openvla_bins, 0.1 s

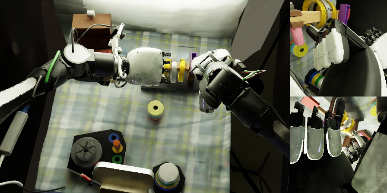R 160 7 976, -34 59 73, -10 75 -66, 52, tips 41 111 69, 45 34 75, 27 75 4, 41 71 -10, 53 70 -27. L 2 -63 1055, 10 21 97, 99 -3 -10, 35, tips 18 -102 82, 19 -41 83, 19 -74 17, 37 -73 8, 51 -74 -6. Camera 1016, 0 -43 -90

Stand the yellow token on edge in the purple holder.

128 128 128 128 128 128 157 128 128 128 128 128 128 128 128 128 128 128 128 128 128 128 128 128 128 128 128 128 119 128 127 128 128 129 128 128 128 128 128 128 128 128 128 128
